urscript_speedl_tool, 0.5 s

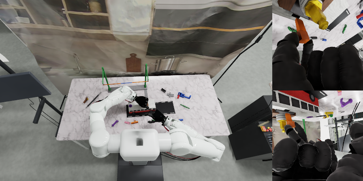R 73 1210 461, -83 53 -19, 41 34 -84, 48, tips -11 -131 203, -15 -179 194, -12 -132 120, 20 -127 119, 24 -145 107. L 58 1246 580, 18 94 -29, 97 -21 -10, 15, tips -7 143 206, -2 160 188, -15 134 118, 3 130 110, 11 131 104. Camera 1382, -2 85 52, 100 2 0

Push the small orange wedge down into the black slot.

speedl(in_tool([0.000, 0.000, 0.000, 0.00, 0.00, 0.00]), a=5) # right
rq_move(125) # right
set_thumb([0.000, 0.000, 0.000]) # right
set_index([0.000, 0.000, 0.000]) # right
set_middle([0.000, 0.000, 0.000]) # right
set_ring([0.000, 0.000, 0.000]) # right
set_little([0.000, 0.000, 0.000]) # right
speedl(in_tool([0.008, -0.005, 0.023, 0.01, -0.01, -0.01]), a=5) # left
rq_move(255) # left
set_thumb([0.000, 0.000, 0.000]) # left
set_index([0.000, 0.000, 0.000]) # left
set_middle([0.000, 0.000, 0.000]) # left
set_ring([0.000, 0.000, 0.000]) # left
set_little([0.000, 0.000, 0.000]) # left
